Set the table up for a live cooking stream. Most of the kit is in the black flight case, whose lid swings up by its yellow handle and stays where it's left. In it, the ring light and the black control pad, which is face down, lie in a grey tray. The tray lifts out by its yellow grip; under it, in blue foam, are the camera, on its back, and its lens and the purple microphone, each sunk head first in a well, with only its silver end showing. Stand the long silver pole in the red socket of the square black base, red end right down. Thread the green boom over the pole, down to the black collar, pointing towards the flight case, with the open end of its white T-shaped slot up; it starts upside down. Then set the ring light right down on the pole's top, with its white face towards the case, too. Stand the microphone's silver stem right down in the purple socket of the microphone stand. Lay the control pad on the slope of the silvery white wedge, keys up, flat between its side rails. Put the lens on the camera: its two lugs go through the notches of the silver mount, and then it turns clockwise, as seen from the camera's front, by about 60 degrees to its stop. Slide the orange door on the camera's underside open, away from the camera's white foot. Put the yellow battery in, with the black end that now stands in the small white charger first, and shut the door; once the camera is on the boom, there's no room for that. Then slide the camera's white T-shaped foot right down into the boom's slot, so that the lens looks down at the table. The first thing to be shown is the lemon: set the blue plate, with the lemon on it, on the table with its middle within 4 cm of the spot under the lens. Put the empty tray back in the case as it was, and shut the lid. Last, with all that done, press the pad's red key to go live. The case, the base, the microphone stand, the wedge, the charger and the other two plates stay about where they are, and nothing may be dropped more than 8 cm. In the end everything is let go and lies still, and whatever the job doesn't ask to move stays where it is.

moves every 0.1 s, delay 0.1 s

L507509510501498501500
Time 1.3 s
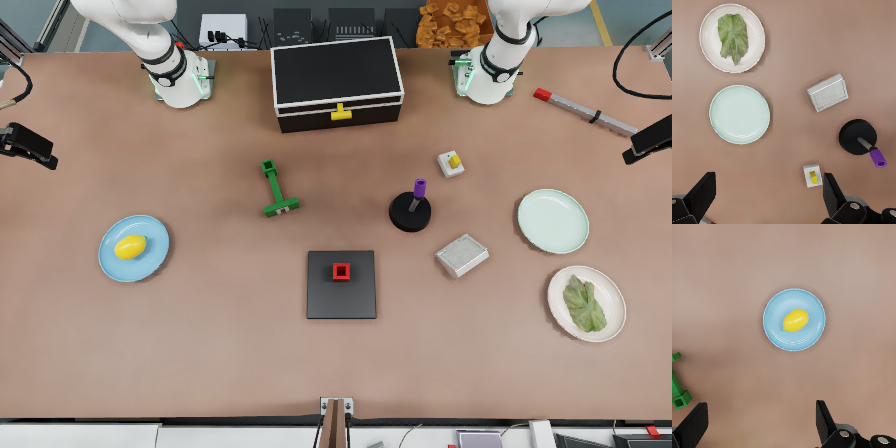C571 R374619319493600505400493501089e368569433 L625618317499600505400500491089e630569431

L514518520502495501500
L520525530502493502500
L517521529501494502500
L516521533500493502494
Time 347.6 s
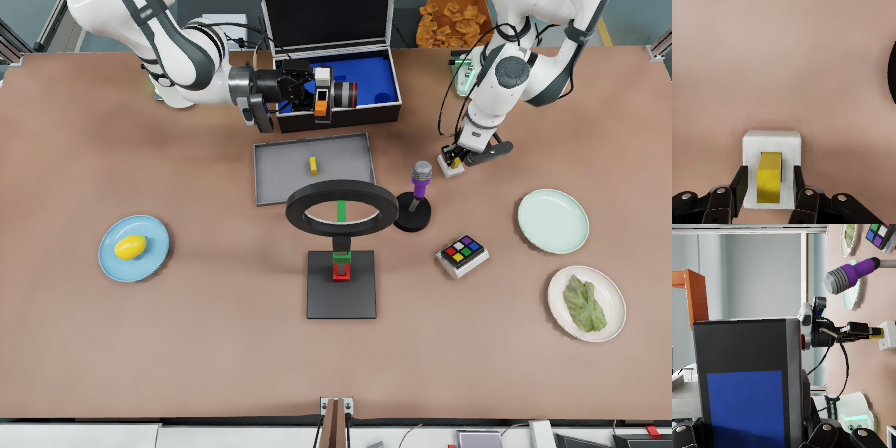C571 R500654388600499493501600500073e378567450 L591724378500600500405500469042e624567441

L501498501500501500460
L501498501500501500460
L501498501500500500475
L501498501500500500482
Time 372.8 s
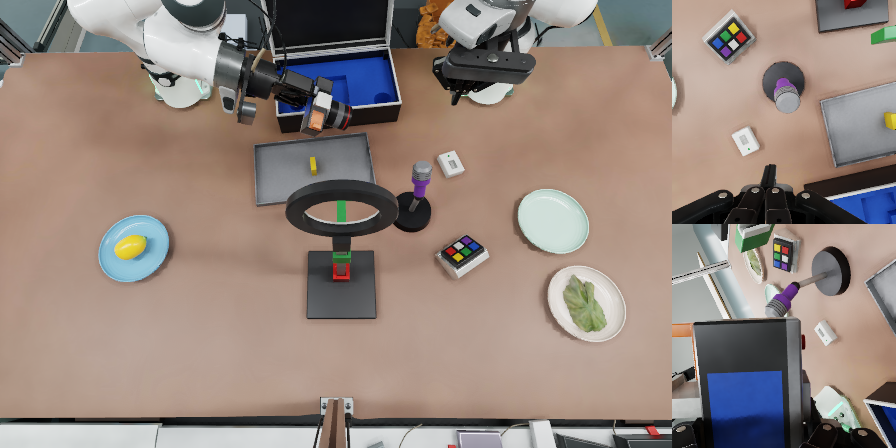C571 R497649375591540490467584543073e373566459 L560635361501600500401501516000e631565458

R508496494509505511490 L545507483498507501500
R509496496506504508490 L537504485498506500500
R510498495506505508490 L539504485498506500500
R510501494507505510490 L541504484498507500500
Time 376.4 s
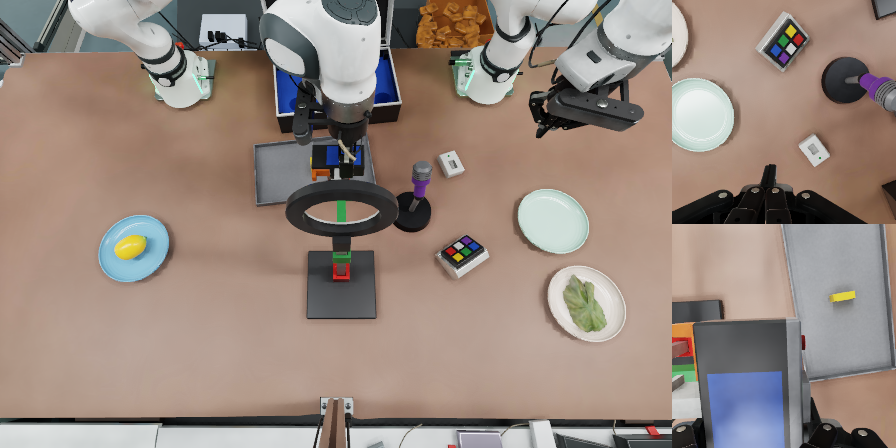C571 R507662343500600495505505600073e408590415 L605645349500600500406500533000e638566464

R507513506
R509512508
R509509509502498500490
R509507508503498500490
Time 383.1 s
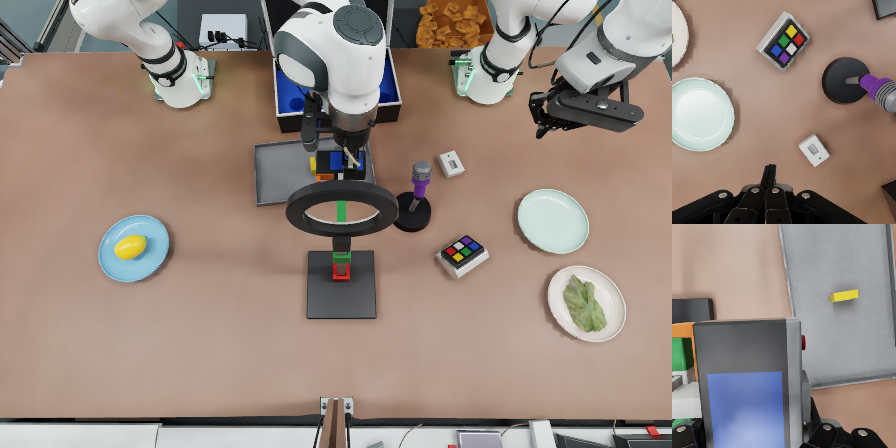C571 R508672346498600495504505600073e411590418 L605645348500600500406501533000e638566464

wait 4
R500506499
R500510499
R500513499
R500511499
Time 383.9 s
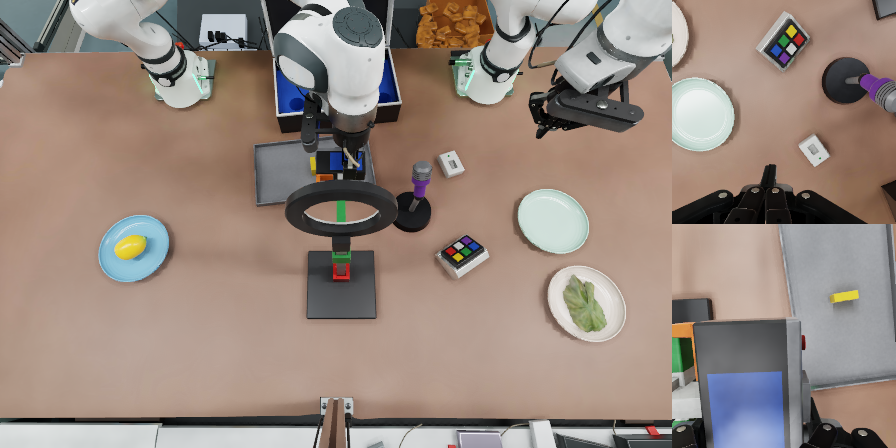C571 R508673346498600495504505600073e410590418 L605645348500600500406501533000e638566464

R500511499
R500511499
R500512499
R500513499e507505501
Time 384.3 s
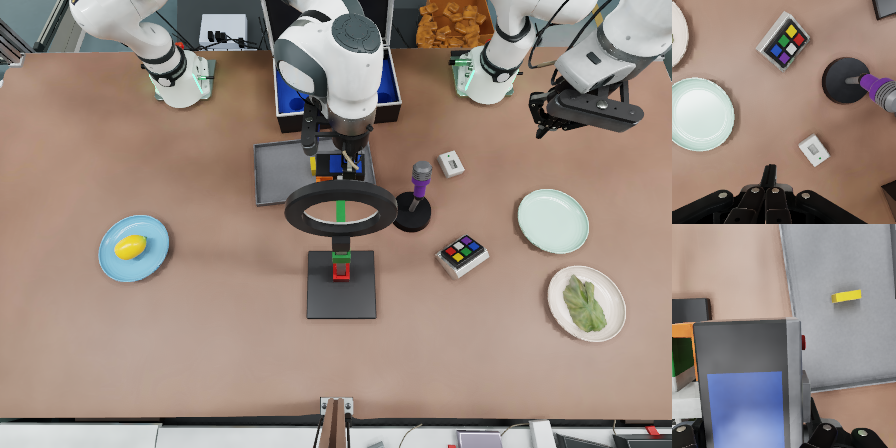C571 R508675346498600495504505600073e410590418 L605645348500600500406501533000e638566464

R501513499e507505501
R501510499
R502506500
R503504500
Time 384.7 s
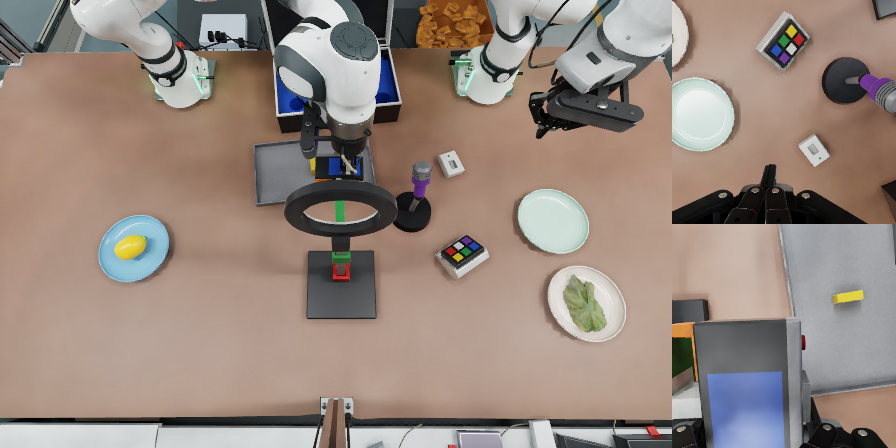C571 R507678346498600495504505600073e411590418 L605645348500600500406501533000e638566464

R503504500
R503504500
R503503500
R503503500
R502503500
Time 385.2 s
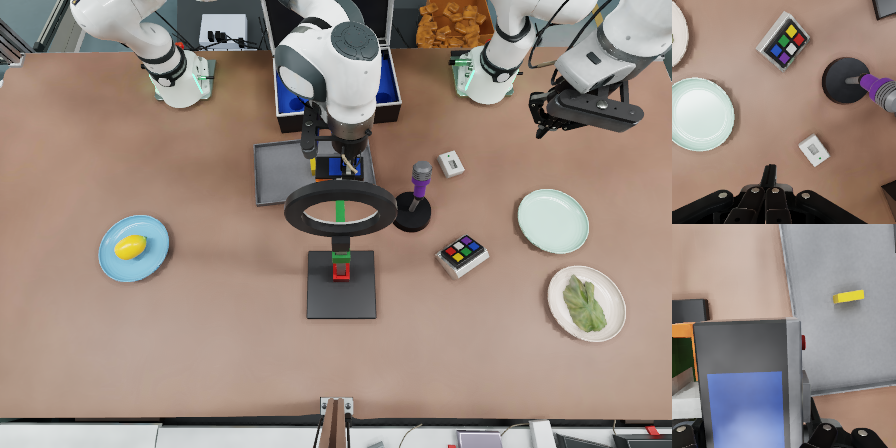C571 R508678346498600495504505600073e411590418 L605645348500600500406501533000e638566464

R502503500
R502503500
R502502500
R502502500
R501502500
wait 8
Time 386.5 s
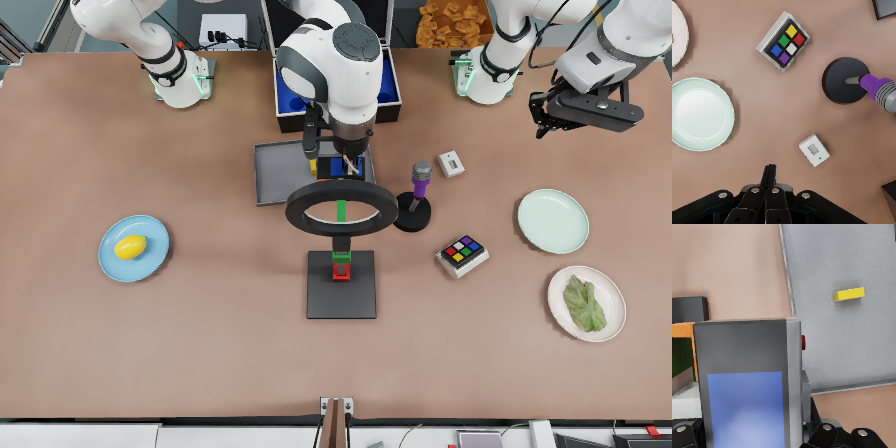C571 R508678346499600495504505600073e412591418 L605645348501600500406501533000e638566464

hold
R499501500501500501514
R499501500501500501512
R499501500501500501512
R499501499500500500506
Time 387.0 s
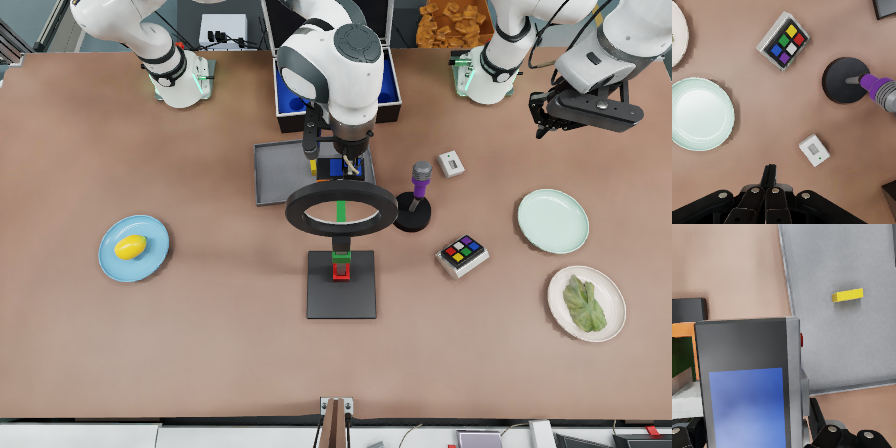C571 R508679346498600496504504600085e412591418 L605646348501600500406501533000e638566464

R500498499
R500496499
R500496499
R499497499
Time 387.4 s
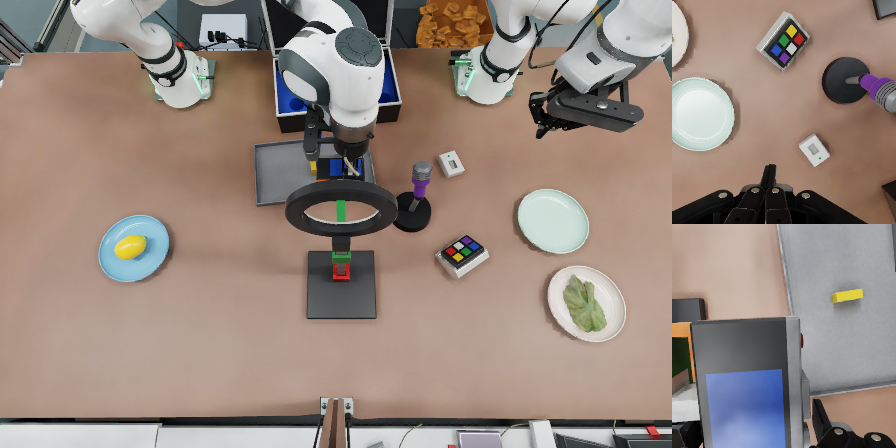C571 R508679346498600496504504600084e412592418 L605646348501600500406501533000e638566464

R499497500
R499498500
R499498500
R499498500
R499498500
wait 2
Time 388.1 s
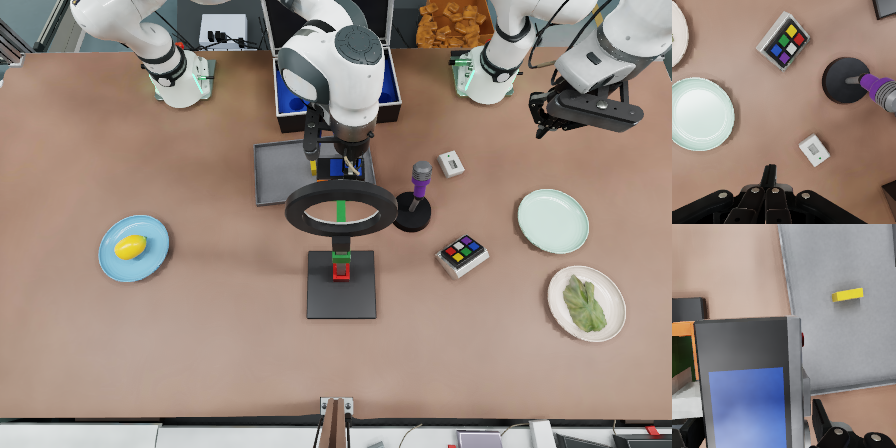C571 R509679346498600496504504600084e412592418 L605646348501600500406501533000e638566464

hold
hold
hold
hold
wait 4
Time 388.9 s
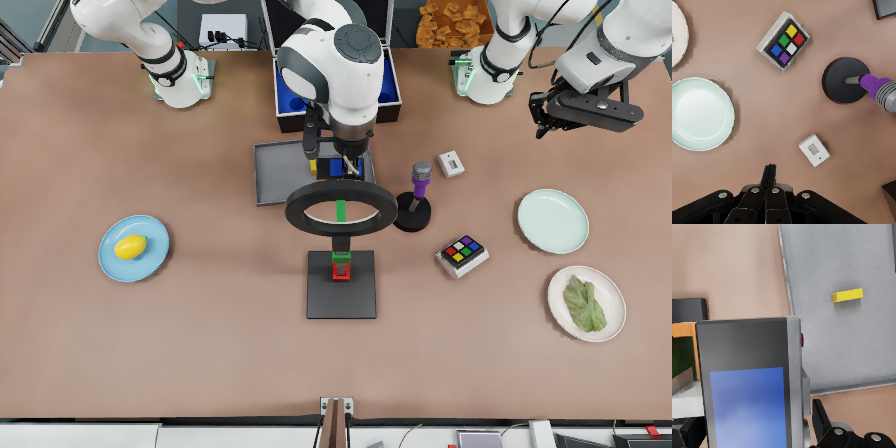C571 R508678346498600496504504600084e412591418 L605646348501600500406501533000e638566464

R500486500 L492505502500505500500
R500471501 L483509505500510500500
R499457502 L476513506500515500500
R499461502500499501500 L478511504500514500500
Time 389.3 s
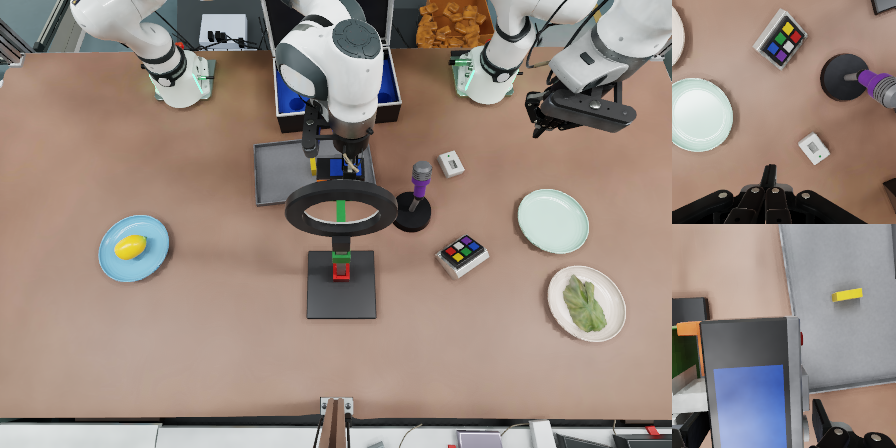C571 R508674346499600495504505600084e411590419 L602647350502600501408501538000e638566464

R488464502501493502500 L471514504499518500514
R478471502502488502500 L464518504499522500505
R481482501502490502500 L470515501499518501500
R471488503502487501500 L468517502500519500495
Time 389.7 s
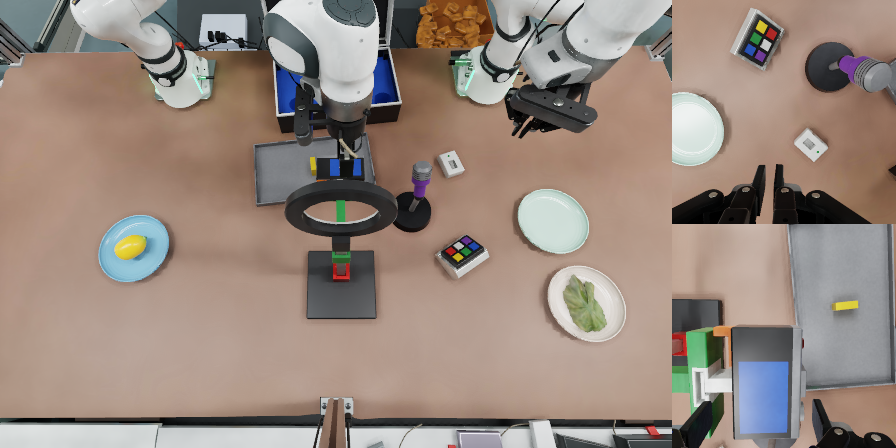C571 R504663345499600494495506600084e407586421 L594651353503600500415502553005e638566464

R464493506503483501500 L467518501500521500500
R467495508503484501500 L470516499500518500500
R464494507502483500500 L466519500500520500500
R463493508502481499500 L463521501500522500500
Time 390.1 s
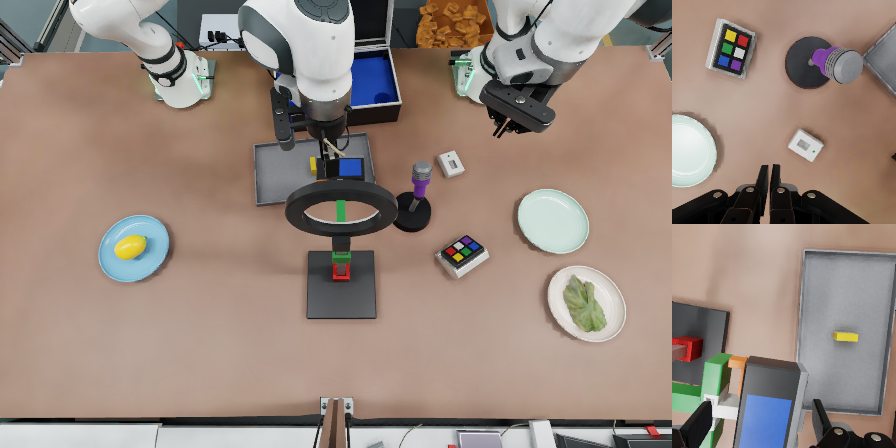C571 R493661344497600494478505597084e401581423 L587655355504600500426503567007e637566462

R470495508502484499500 L468518500500519500500
R467494508502483498500 L466519501500520500505
R465493507502481498500 L463520501500522500505
R472494507502484498500 L468517500500519500505
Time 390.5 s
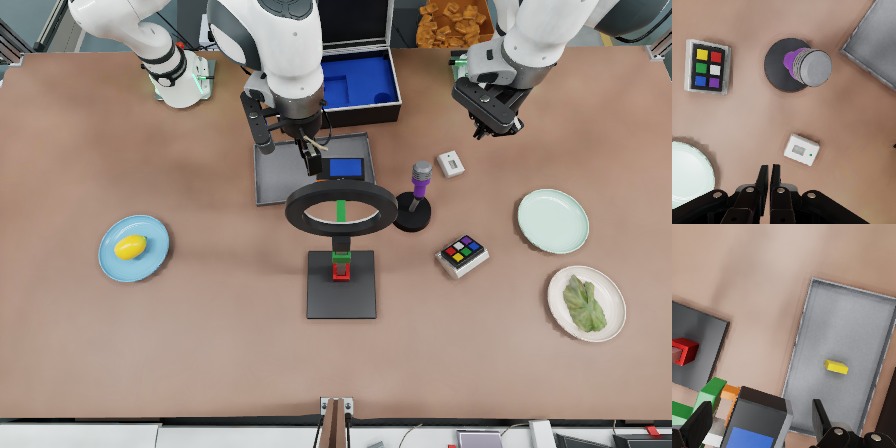C571 R482660345497600495459504591084e394576428 L578660357505600499441504580011e635566460

R468493506502483498500 L465519501500520500500
R466492506502481498500 L463520502500522500500
R473493506502484498500 L468518501500519500500
R469492505502483498500 L466519502500520500504
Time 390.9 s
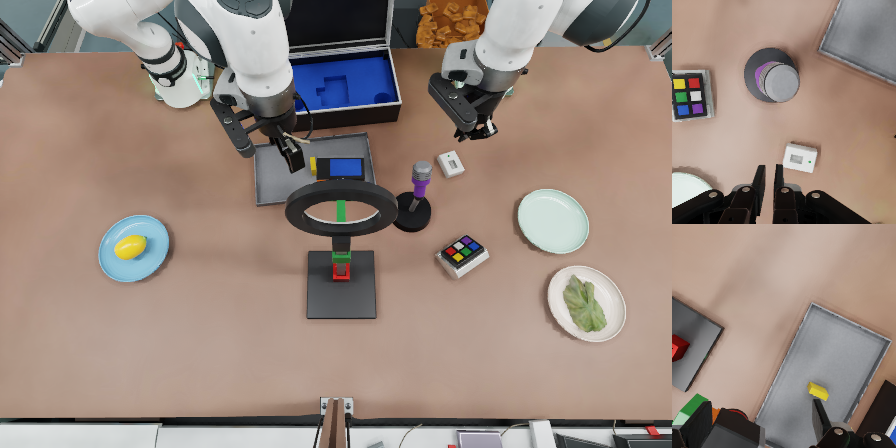C571 R470658345497600496443502582084e387572433 L569664360505600498457504590012e633565457

R467491504501481498500 L463520502500522500500
R473492503501484498500 L468518501500519500500
R470491503501483498500 L465519502500520500500
R467490503501481497500 L463521502500522499500
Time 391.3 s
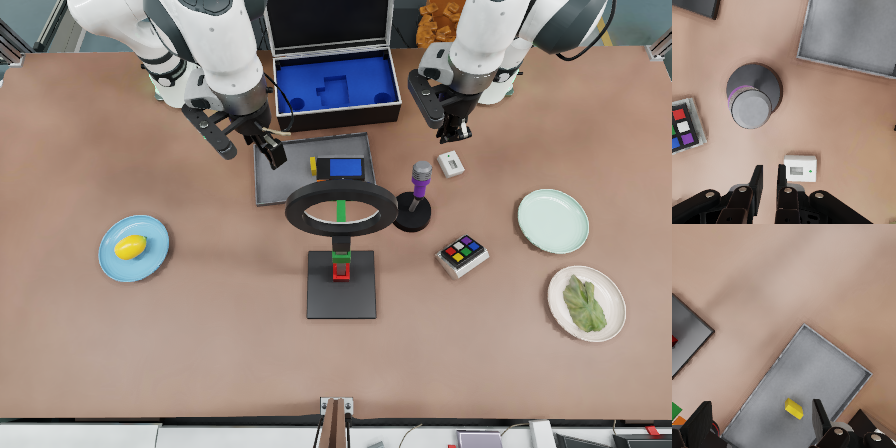C571 R460657345497600496430501572084e383569437 L562668362506600497472504596016e630565454

R474491502501484497500 L467517501500519500500
R470490502501483497500 L464519501500520499505
R467490502501481498500 L462519501500522499505
R474491502501484497500 L466516499500519499505
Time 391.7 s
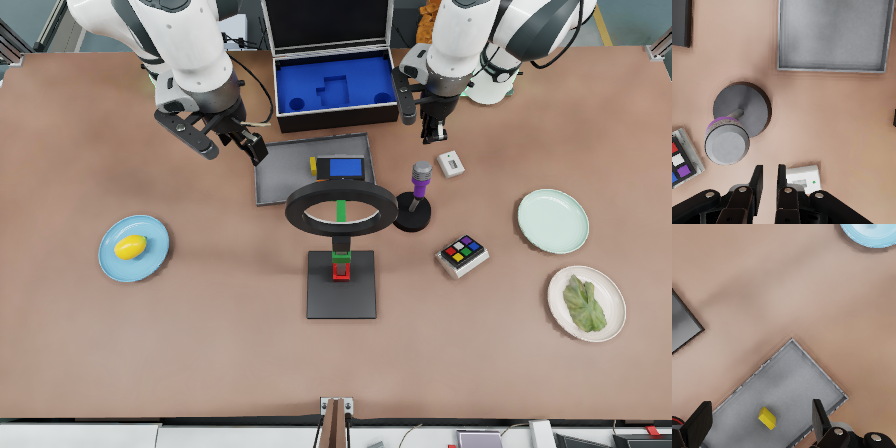C571 R449655346498600497418500557084e378568442 L554673364506600496490504599018e627565451

R470490502502483497500 L463517499500521499500
R468489502502481498500 L460518498500522499500
R474490501501484498500 L465516497500519499500
R470489502502483498500 L463518498499520499505
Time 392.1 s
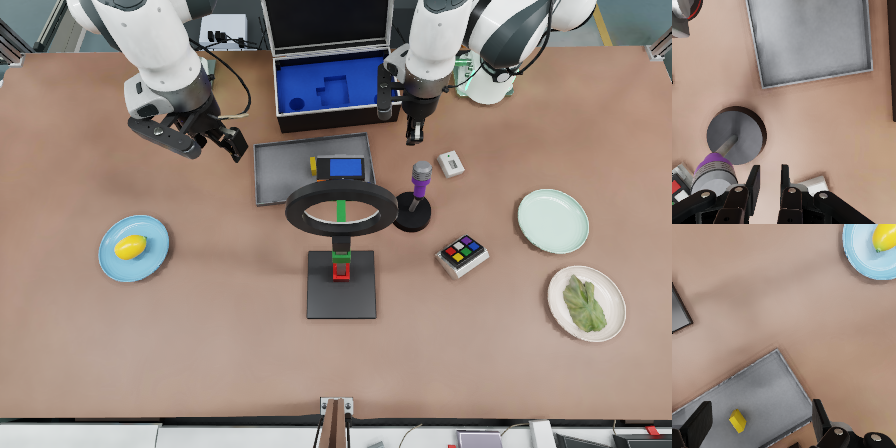C571 R438654345498600497408499540084e374566447 L545677367505600496509504599021e623566448

R467488503502481498500 L460520498499523498505
R473489504502484498500 L465517497499520498505
R469487504502483498500 L463518498499521498500
R467487505503481498500 L461519497498523498500
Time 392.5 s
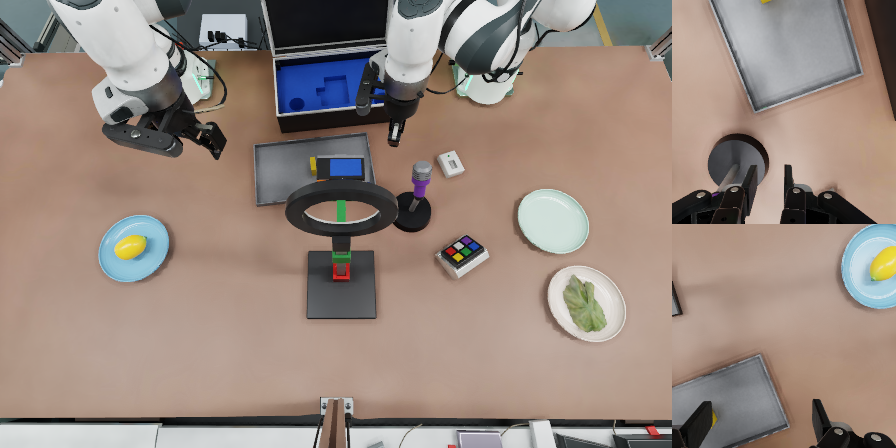C571 R427653345498600497403499522084e370566451 L536682370505600496527503596026e618567444

R473488505503484498500 L466517496498520498500
R469487504503483499500 L464519497498521498505
R467487504502481499500 L461520498498523498505
R473488503502484499500 L466518496498520498505
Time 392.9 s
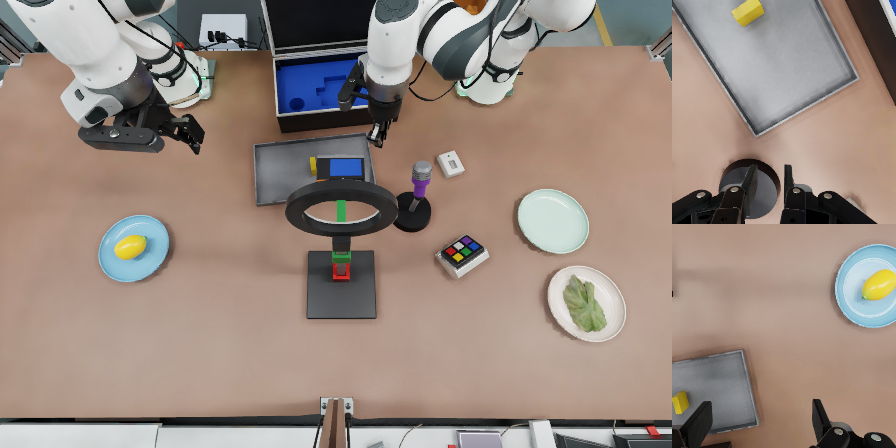C571 R417651345499600498400499504084e367566454 L528686372505600494545503589028e612568441

R468487502502483499500 L463520497498521498500
R463486502502481500500 L461521498498523498500
R469487501501484500500 L465518497498520498500
R465486501501482501500 L462520498498521498500
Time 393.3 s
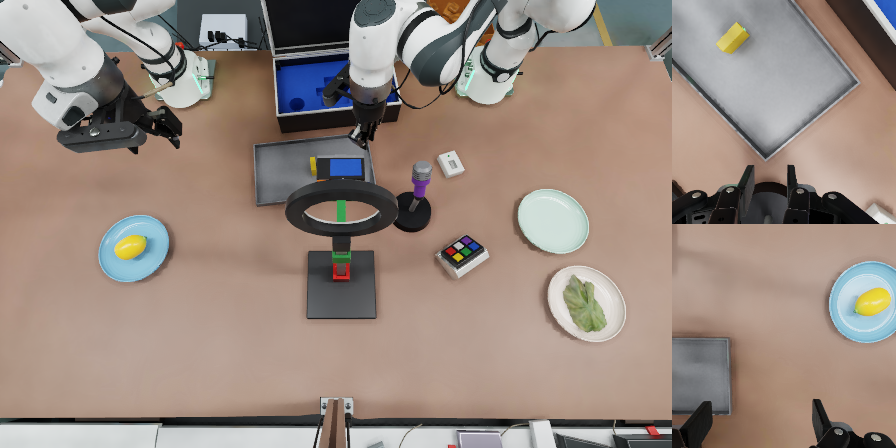C571 R406649346501600499401501485084e363566457 L519691374504600493561503579031e607571438

R461486501500480501500 L460522498498523498500
R467487501501483501500 L465519497498520498500
R478489500500490501500 L461522499498522498507
R489490500500495502500 L457524500498524498507
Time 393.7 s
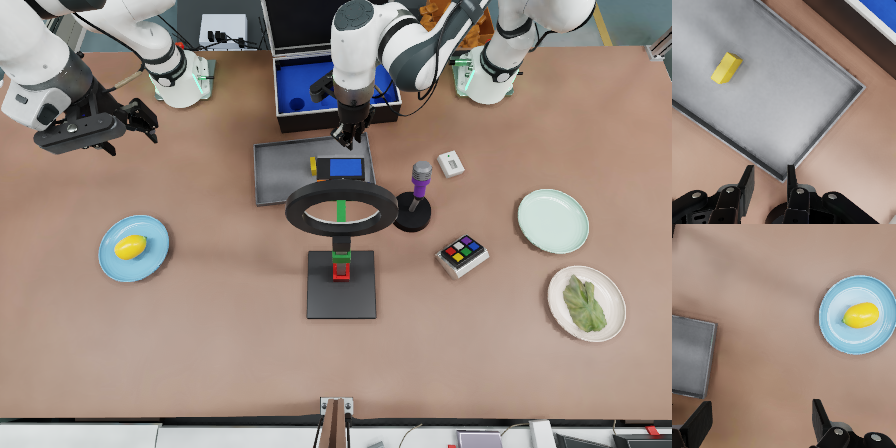C571 R396647346501600500405501467084e361566460 L511695376504600492575502566031e601573434

R497492500500498502500 L464520498498519498507
R499493500 L461522499498521498500
R499493500 L458524500498524498500
R499492499 L465520498498519498500
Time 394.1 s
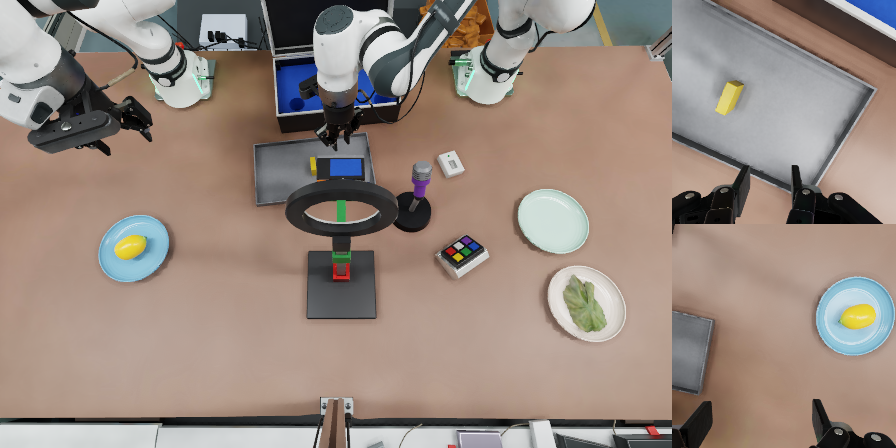C571 R394647346501600500406501465084e360566461 L501700378504600491588501548038e594577431

R500492499 L464522499498519498500
R501492499 L465521499498519498500
R502494498 L466521499498519499500
R502496498 L473517498498515499500e481519486
